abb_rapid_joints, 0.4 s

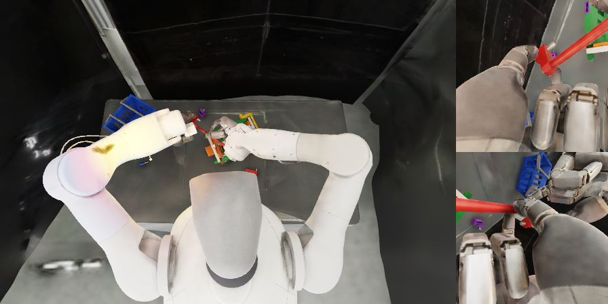R joints 121 -23 -37 105 1 -35 -31, 454 69 240, -2 74 -67, -74 44 51, 7, tips -43 -86 194, -41 -99 193, -25 -77 96, -5 -80 91, 13 -87 82. L joints 136 -30 -59 102 86 -42 -17, 509 131 239, 55 -64 -53, -37 38 -85, 34, tips -46 74 196, -46 119 197, -25 77 98, -4 79 93, 14 85 83. Camera 47 2 1210, 32 -1 -95, -3 -100 0
T_ROB_R: MoveAbsJ [120.5,-22.8,-36.8,105.3,0.7,-34.6,-31.4], vmax, fine, tool0;
T_ROB_R: g_MoveTo 6.8;
T_ROB_R: Set_thumb [-42.6,-85.6,193.6];
T_ROB_R: Set_index [-41.0,-98.7,192.7];
T_ROB_R: Set_middle [-25.5,-77.5,96.4];
T_ROB_R: Set_ring [-5.3,-80.4,90.8];
T_ROB_R: Set_little [12.9,-86.5,81.5];
T_ROB_L: MoveAbsJ [136.4,-29.7,-59.2,101.6,86.2,-41.5,-16.7], vmax, fine, tool0;
T_ROB_L: g_MoveTo 34.4;
T_ROB_L: Set_thumb [-46.3,74.2,196.3];
T_ROB_L: Set_index [-46.1,118.8,196.9];
T_ROB_L: Set_middle [-25.3,77.1,98.0];
T_ROB_L: Set_ring [-4.1,79.2,93.2];
T_ROB_L: Set_little [14.4,84.7,82.5];

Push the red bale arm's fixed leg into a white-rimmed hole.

T_ROB_R: g_MoveTo 0.0;
T_ROB_R: Set_thumb [-42.7,-85.4,193.8];
T_ROB_R: Set_index [-41.1,-98.9,192.8];
T_ROB_L: MoveAbsJ [137.5,-27.4,-61.2,101.2,88.3,-39.9,-16.8], vmax, fine, tool0;
T_ROB_L: g_MoveTo 23.7;
T_ROB_L: Set_thumb [-43.8,79.0,194.7];
T_ROB_L: Set_index [-43.8,112.4,195.1];
